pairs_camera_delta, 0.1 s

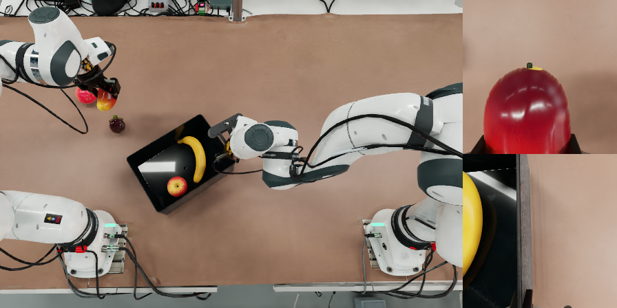R -17 -7 1011, -25 9 97, 83 -49 26, 6. L -440 -207 974, -1 33 94, 99 11 -3, 64. Camera 1028, 1 -35 -94

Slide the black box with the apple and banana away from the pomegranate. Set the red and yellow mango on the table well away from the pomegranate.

R: position x=+4 y=+1 z=-2 rotation rx=-0.3 ry=+0.5 rz=+0.1 grip=-6 | L: position x=+13 y=+2 z=-3 rotation rx=+0.1 ry=-0.8 rz=-2.2 grip=-40
